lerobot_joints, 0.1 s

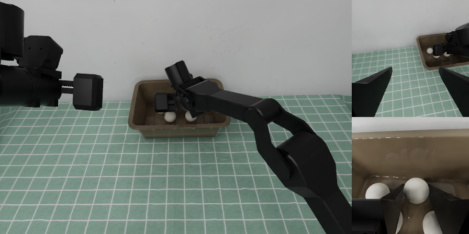R joints 31 151 125 -21 15 23, 583 7 40, 69 13 -71, 9 -99 -9, 37. L joints -10 77 71 -36 0 -1, 382 232 270, 73 -13 -67, -16 -99 1, 83. Camera 25 15 559, 69 2 -73, -1 -100 -3
{"right_j1.pos": 31.3, "right_j2.pos": 150.8, "right_j3.pos": 125.3, "right_j4.pos": -21.4, "right_j5.pos": 14.6, "right_j6.pos": 22.6, "right_grip.pos": 43, "left_j1.pos": -9.7, "left_j2.pos": 76.9, "left_j3.pos": 70.8, "left_j4.pos": -36.1, "left_j5.pos": 0.4, "left_j6.pos": -0.6, "left_grip.pos": 96}

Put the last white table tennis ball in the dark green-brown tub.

{"right_j1.pos": 31.3, "right_j2.pos": 150.8, "right_j3.pos": 125.3, "right_j4.pos": -21.4, "right_j5.pos": 14.6, "right_j6.pos": 22.6, "right_grip.pos": 67, "left_j1.pos": -9.7, "left_j2.pos": 76.9, "left_j3.pos": 70.8, "left_j4.pos": -36.1, "left_j5.pos": 0.4, "left_j6.pos": -0.6, "left_grip.pos": 97}
